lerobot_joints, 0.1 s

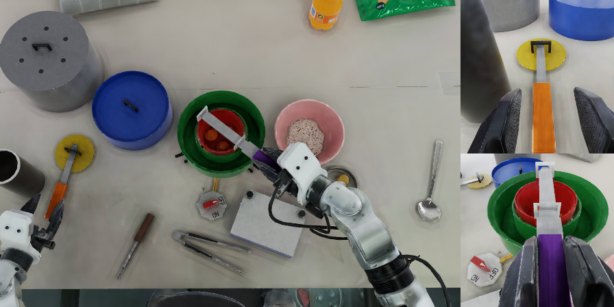R joints -36 -50 20 -14 53 34 24, 329 -49 132, 51 78 -35, 84 -55 0, 20. L joints 21 34 37 -4 -30 11 -40, 230 329 52, 92 -14 -36, -16 -99 -2, 39. Camera 93 -16 923, 29 3 -96, 10 -99 0
{"right_j1.pos": -36.0, "right_j2.pos": -50.1, "right_j3.pos": 20.1, "right_j4.pos": -14.3, "right_j5.pos": 52.6, "right_j6.pos": 33.9, "right_j7.pos": 23.8, "right_grip.pos": 25, "left_j1.pos": 21.0, "left_j2.pos": 34.2, "left_j3.pos": 36.8, "left_j4.pos": -4.3, "left_j5.pos": -29.7, "left_j6.pos": 10.8, "left_j7.pos": -40.0, "left_grip.pos": 49}

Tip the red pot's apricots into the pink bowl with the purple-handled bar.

{"right_j1.pos": -38.4, "right_j2.pos": -48.3, "right_j3.pos": 21.3, "right_j4.pos": -13.1, "right_j5.pos": 52.1, "right_j6.pos": 34.9, "right_j7.pos": 22.9, "right_grip.pos": 0, "left_j1.pos": 21.0, "left_j2.pos": 34.2, "left_j3.pos": 36.8, "left_j4.pos": -4.3, "left_j5.pos": -29.7, "left_j6.pos": 10.8, "left_j7.pos": -40.0, "left_grip.pos": 49}
